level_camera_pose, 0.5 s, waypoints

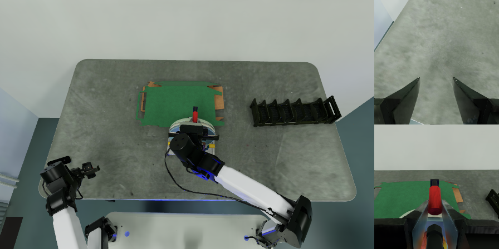R 38 697 356, 8 36 93, 100 -2 -8, 18. L -394 820 214, -21 77 60, 94 0 34, 48. Camera 959, 1 90 44, 100 -2 0
R510674339508536593600498492018 L401705303479577560594500534048

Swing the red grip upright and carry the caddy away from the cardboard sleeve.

R514655330509528596600498491000
